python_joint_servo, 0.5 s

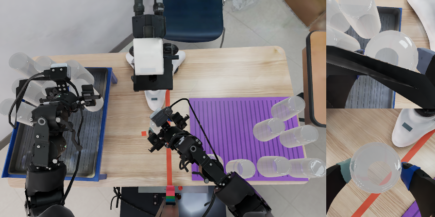R joints 15 14 -43 100 20 -3 -44, 300 36 149, 51 48 -71, 67 -74 -1, 60. L joints -28 -42 6 100 -39 15 74, 389 272 274, 67 5 -74, 6 -100 -1, 60. Camera 141 -13 868, 29 4 -96, 0 -100 -5
right.servo_j([0.268, 0.250, -0.752, 1.741, 0.352, -0.056, -0.774])
right.gripper.move(0.060)
left.servo_j([-0.496, -0.734, 0.113, 1.751, -0.682, 0.268, 1.300])
left.gripper.move(0.060)

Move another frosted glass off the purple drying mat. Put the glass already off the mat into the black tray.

right.servo_j([0.291, 0.153, -0.831, 1.675, 0.296, -0.073, -0.763])
right.gripper.move(0.046)
left.servo_j([-0.509, -0.736, 0.147, 1.686, -0.657, 0.347, 1.225])
left.gripper.move(0.046)
